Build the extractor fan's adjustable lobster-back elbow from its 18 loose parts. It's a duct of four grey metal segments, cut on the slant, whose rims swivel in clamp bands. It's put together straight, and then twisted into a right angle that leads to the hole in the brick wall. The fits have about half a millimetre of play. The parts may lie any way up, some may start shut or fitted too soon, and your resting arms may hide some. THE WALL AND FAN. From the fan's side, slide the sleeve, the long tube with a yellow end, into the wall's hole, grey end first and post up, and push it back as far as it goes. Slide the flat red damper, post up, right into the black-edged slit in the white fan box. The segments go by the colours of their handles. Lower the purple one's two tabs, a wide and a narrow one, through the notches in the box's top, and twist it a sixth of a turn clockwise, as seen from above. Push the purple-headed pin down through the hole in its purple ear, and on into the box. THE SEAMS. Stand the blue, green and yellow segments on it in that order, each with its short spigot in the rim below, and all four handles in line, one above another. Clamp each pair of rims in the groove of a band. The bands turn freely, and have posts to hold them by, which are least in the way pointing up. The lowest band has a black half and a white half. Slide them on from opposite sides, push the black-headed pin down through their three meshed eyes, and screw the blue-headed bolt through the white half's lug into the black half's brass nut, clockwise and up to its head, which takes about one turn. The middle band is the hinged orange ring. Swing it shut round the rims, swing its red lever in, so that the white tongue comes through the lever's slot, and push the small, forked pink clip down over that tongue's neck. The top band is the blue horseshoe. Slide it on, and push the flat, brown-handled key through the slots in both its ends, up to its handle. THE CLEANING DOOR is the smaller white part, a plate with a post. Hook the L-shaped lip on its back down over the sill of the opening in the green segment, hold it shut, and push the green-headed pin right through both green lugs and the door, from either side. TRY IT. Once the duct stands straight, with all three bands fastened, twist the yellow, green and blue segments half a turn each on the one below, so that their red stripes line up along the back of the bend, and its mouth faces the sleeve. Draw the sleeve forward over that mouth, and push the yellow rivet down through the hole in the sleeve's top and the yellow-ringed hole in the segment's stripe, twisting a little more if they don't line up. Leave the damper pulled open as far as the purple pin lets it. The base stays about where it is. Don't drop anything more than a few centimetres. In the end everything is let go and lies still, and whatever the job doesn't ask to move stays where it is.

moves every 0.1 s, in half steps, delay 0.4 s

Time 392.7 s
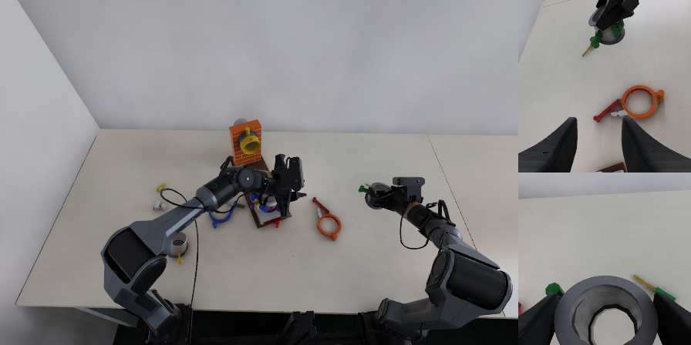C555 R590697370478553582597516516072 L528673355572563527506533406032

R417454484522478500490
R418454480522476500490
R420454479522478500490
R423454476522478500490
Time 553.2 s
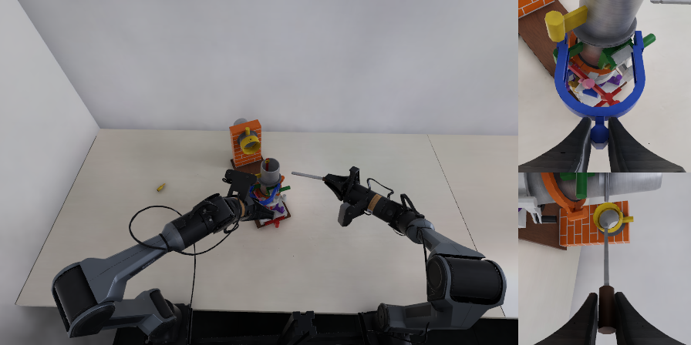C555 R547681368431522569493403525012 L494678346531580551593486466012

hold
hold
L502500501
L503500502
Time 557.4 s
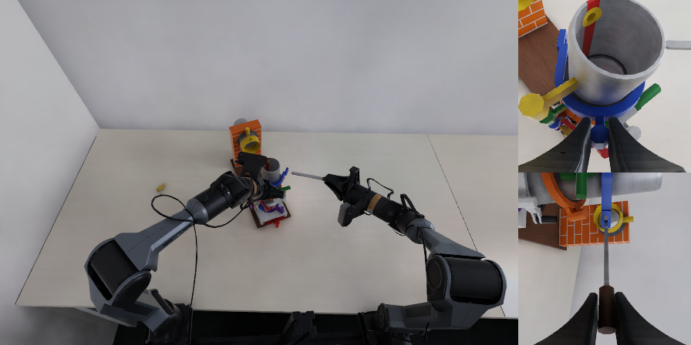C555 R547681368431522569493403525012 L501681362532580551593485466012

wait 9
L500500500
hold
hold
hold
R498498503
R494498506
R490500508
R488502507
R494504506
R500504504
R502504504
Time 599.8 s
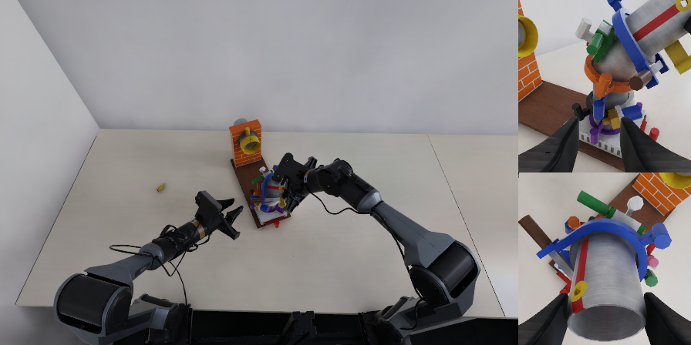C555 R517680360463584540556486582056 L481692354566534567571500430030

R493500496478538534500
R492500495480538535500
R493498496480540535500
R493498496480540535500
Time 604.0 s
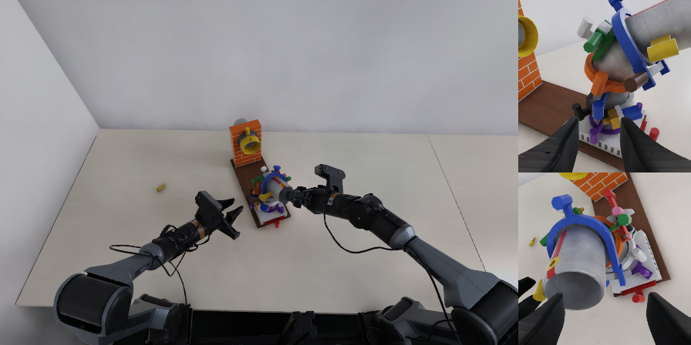C555 R527681352453567558585552509058 L482693354566535567571500429030

R523464515552498500495 L523510524507504497500
R520470499552494498490 L523510524508506495495
R520480484548490495492 L523508524508506495495
R515490484535492494500 L518502516507504497500
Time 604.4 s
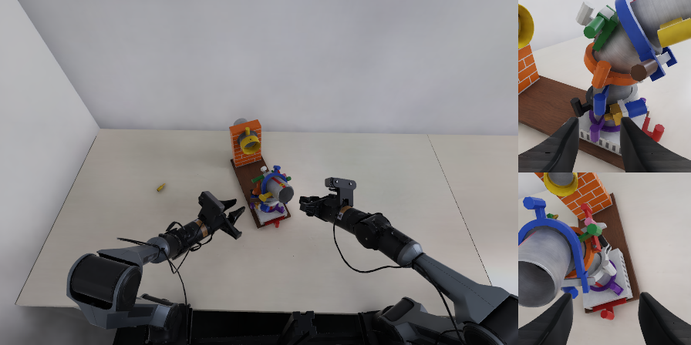C555 R534684353456556570587545519048 L483697357567535566570500429030

R511496483523492494492 L515498514507502497500
R508498484517494496492 L512496510
R506502483514494497500 L512496510
R505502484511496498500 L512494510
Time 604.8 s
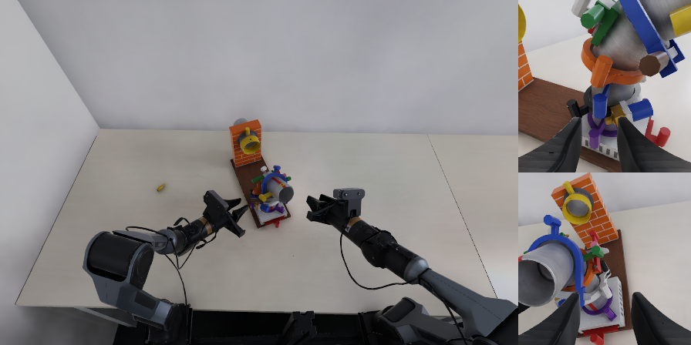C555 R537681351453537580587536534037 L486701360569533565569500427025

R504502486509496497500 L512494508
R504502486509496497500 L512496508504504498500
R504502486509496497500 L512496508504504498500
R503500488508496498500 L510494507504504498500
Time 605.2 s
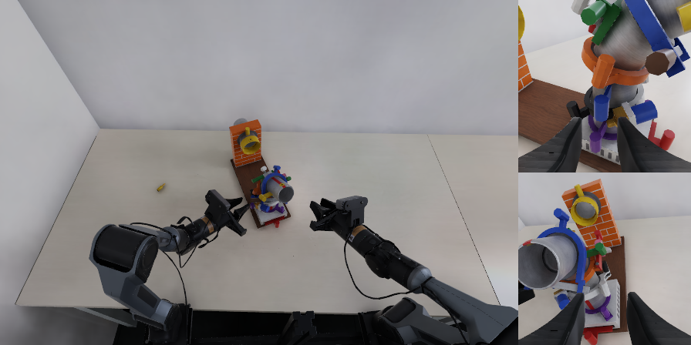C555 R538682348451533581586533538032 L487702361569532565569500427025

R500498493506496499500 L508492505
R498496496506496499500 L507492504
R498494499 L507492504
R503496499 L506492502
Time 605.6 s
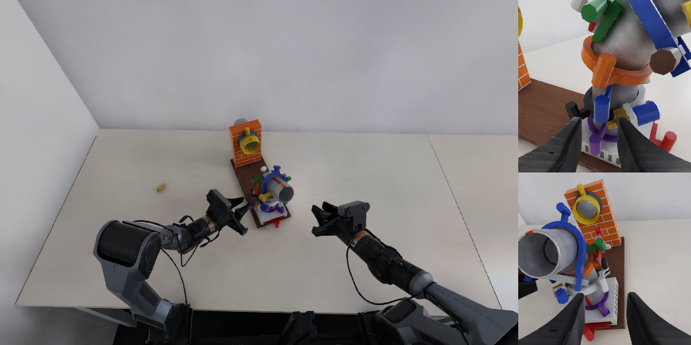C555 R539683346451531581586531541032 L487702362569532565569500427025

R503496499 L506492502
R502496501 L502496501
hold
hold
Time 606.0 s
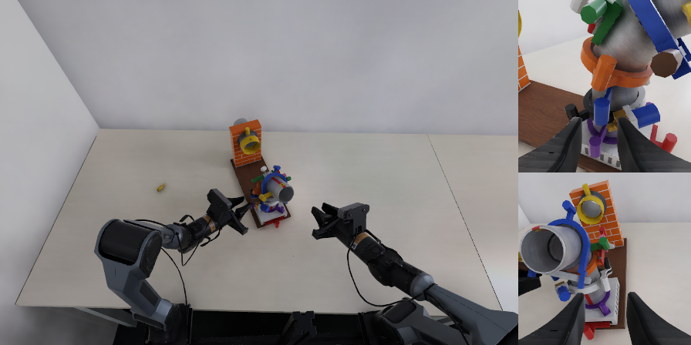C555 R538683346449530581586529543032 L488702362570531565568500427025

hold
hold
L504500505
L509502508
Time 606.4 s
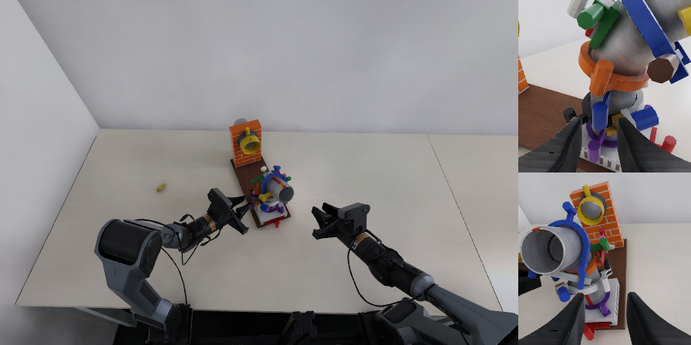C555 R538683346449530581586529543032 L488702362570530564567500426025

L511504512
L514506511502500501500
L509506508
L509506508
L511504509
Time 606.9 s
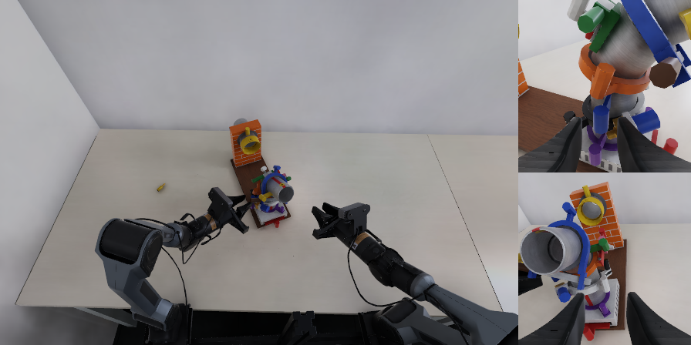C555 R538683346449530581586529543032 L489701363571530564567501426025

L511504512
L508504510
L510506507498496499493
L513506506497494501493
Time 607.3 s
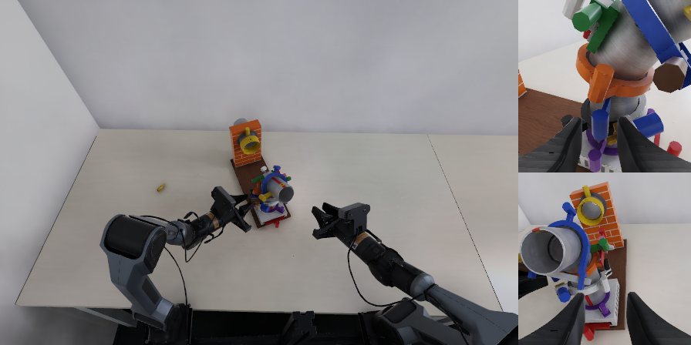C555 R538683346449530581586529543032 L491702365571530564566502425025

L511504505
L509502501496492502500
L509504494495490504500
L509504489497490505500
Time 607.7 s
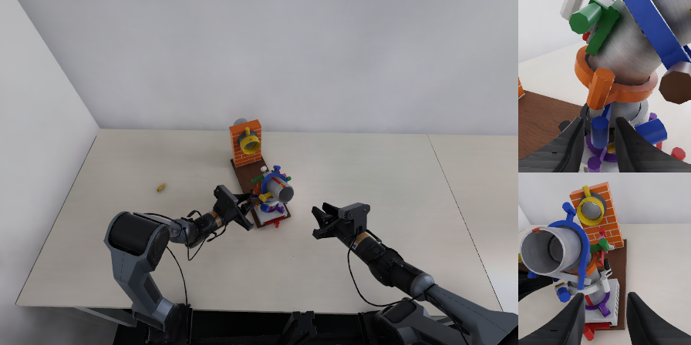C555 R538683346449530581586529543032 L493702366570529565567502426019

L511502486497490505500
L512500482497490505500
L513500480497492505500
L516500479497492505500
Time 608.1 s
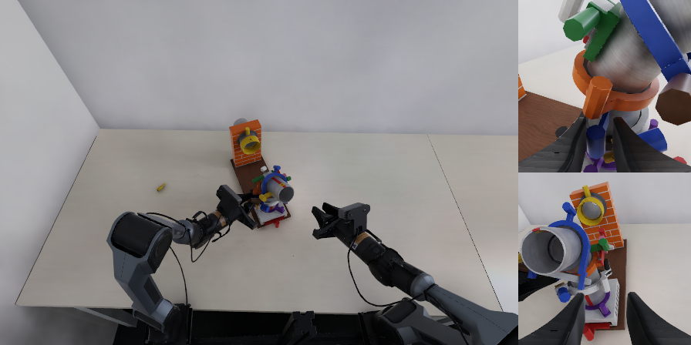C555 R538683346449530581586529543032 L494702366566530568571502430019

L519500479496492507500
L519500479496492507500
L516500482494490506500
L519498486494488506500
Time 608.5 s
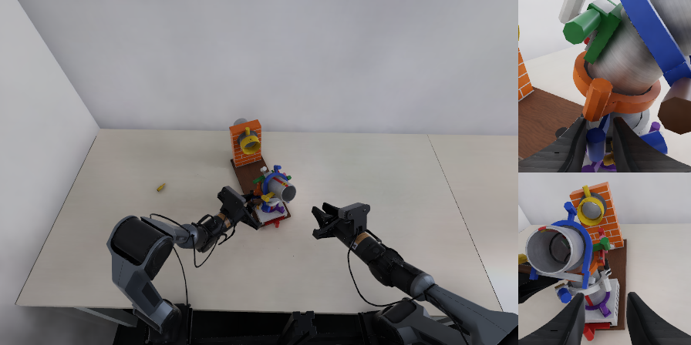C555 R538683346449530581586529543031 L496702365562532572575503434019

L519498486494488506500
L521500485494490506500
L523500484495490504500
L521500485495492504500
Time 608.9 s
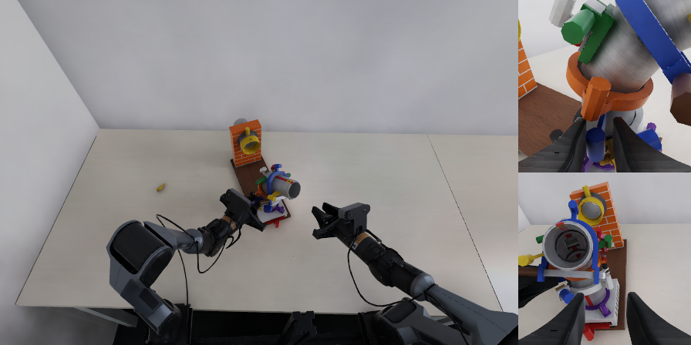C555 R538683346449530581586529543031 L497701364555535576580505440019

L520500487495490504500
L521500490492488505500
L521500490492488505500
L521502490492488505500
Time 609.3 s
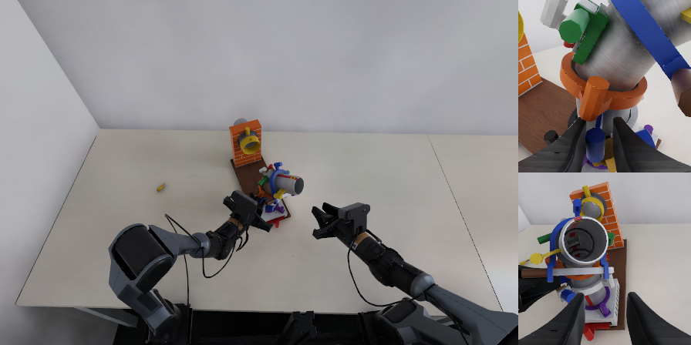C555 R538683346449530581586529543031 L500701363549537579584506446019

L523502491492488505500
L523502491493490503500
L524502492493490503500
L526502493493490503500
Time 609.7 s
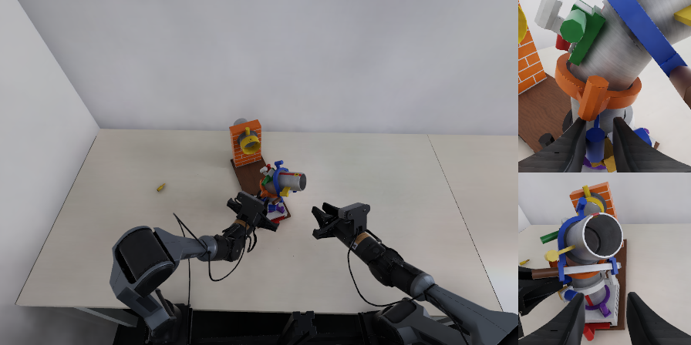C555 R538683346449530581586529543031 L502701362540540582588507453019

L526502493493492503500
L523502494493490503500
L522500495494488501500
L522500495496490502500
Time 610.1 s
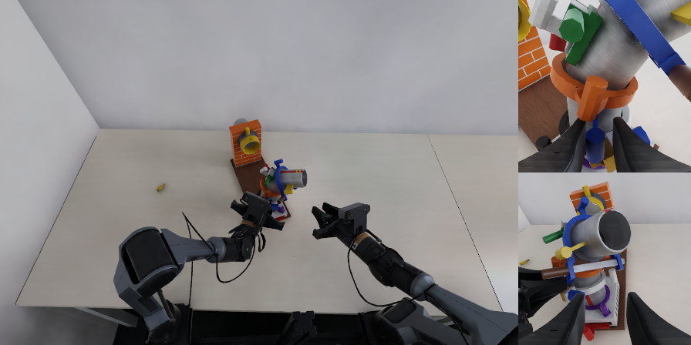C555 R538683346449530581586529543031 L504701362534543584591508459019

L522500495496488502500
L524502496494488501500
L524500496494488501500
L523500498494488501500
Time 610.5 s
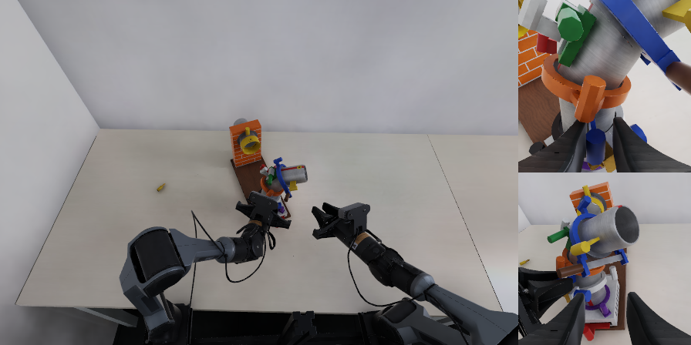C555 R538683346449530581586529543031 L507701362527545585594509466019

L524502499494488501500
L523500498494490501500
L519500496496494500500
L516500494
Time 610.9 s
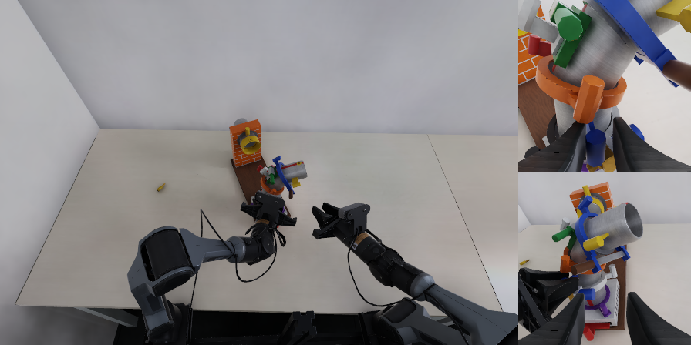C555 R538683346449530581586529543031 L509701363517547586596510475019

L514500493
L514498493
L514498493
L514498493
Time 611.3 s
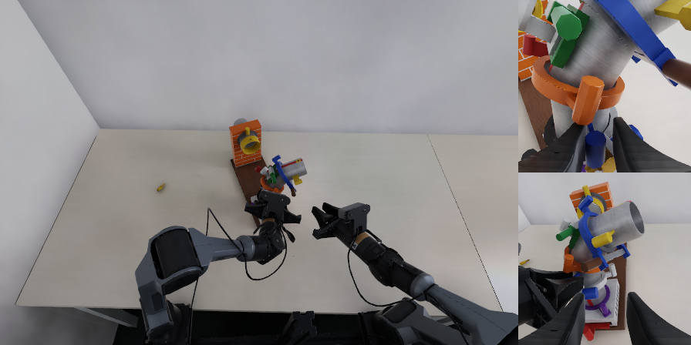C555 R538683346449529581586529543031 L510701364512549587597511480019

L513500494
L512500493
L510500495
L509500494
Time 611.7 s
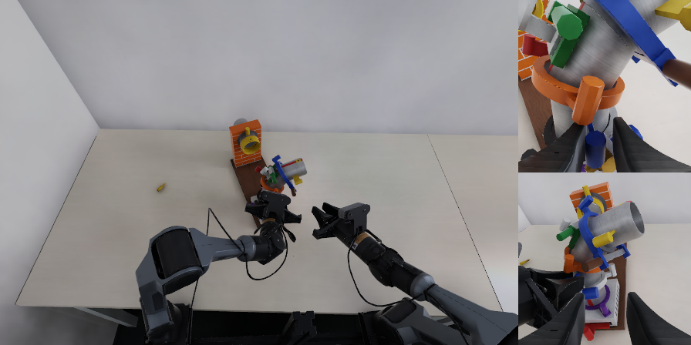C555 R538683346449529581586529543031 L510701364512549587597511481019

L509500494
L508500495
L508500495
L493492481501518498500
L480486468502532497500
L458472461499532490507
L438466467497522486507
L439476484497508491500
L417478511499490487505
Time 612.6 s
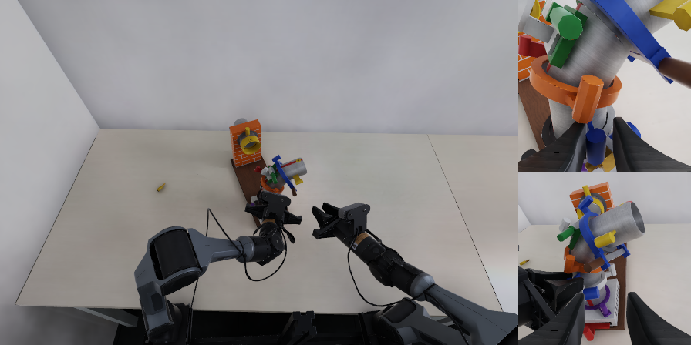C555 R538683346449529581586529543031 L510700361520548586596510472019

L402478522498480482505
L395478525494474480500
L393478529492472476505
L391480529491470473505
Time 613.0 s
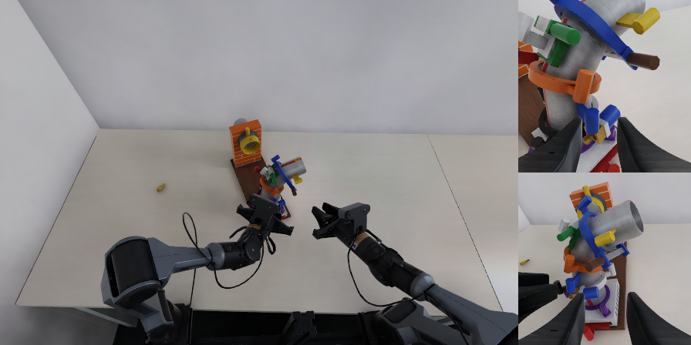C555 R538683346449529581586529543031 L507693354537547580590502457027

L410490525493474478500
R476516504497498501500 L413490527491474477506
R450528508496496500500 L410488532489472474505
R431540510496494500500 L416488541485472471508
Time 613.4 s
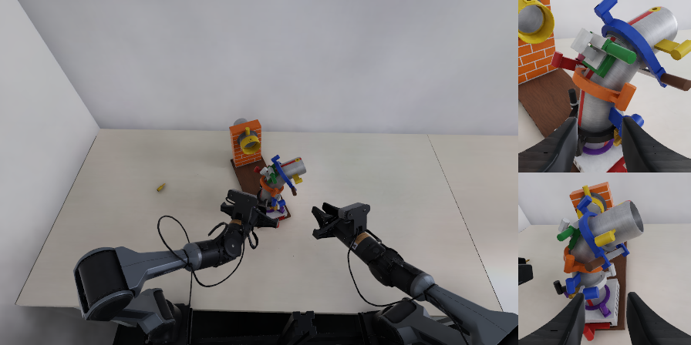C555 R538683346449529581586529543031 L493687357536544582593485468034

R426546511497494498500 L428492544484474470506
R433542511497494498500 L445496541485478476500
R433538519497494498495 L460496543482482476506
R432540525497496498495 L470500547479484477505
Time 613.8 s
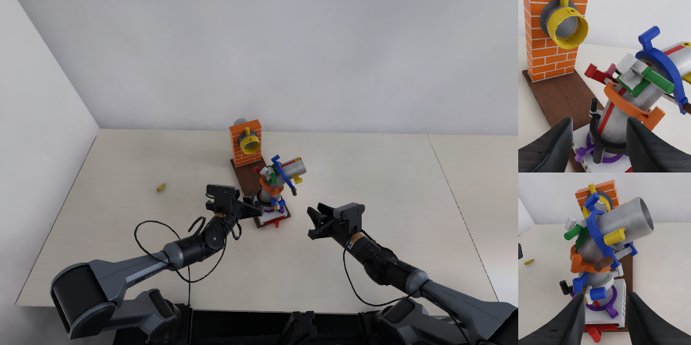C555 R532686346447531579584530544031 L485683361535543583593470477042

R439536525498496499500 L473504545480486480500
R449534531 L484518535474492478500
R455532540 L491526525468498477500
R470522528 L485524531464498474509
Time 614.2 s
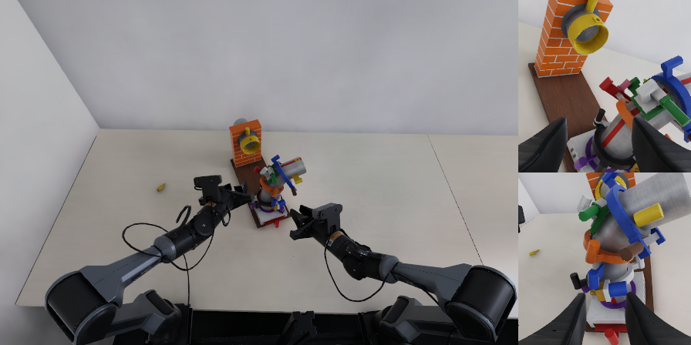C555 R521692349445533577583530547027 L482681366537546581589456485050

R482514512 L478520538462494473509
R494510501 L462510559464488472511
R498510499 L451504576464482472507
R498508499 L451504564474484481500
